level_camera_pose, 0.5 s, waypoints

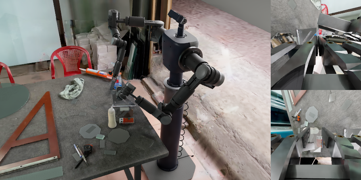R -174 1057 1565, -28 84 -47, 1 49 87, 33. L -130 1060 1541, -15 48 87, 1 -88 48, 2. Camera 1302, 0 56 83, 100 0 0
R456764641472584453501549587033 L468765635485548587501412548002

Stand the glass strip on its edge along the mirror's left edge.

R456764641472584453501549587049 L468765635485548587501412548000
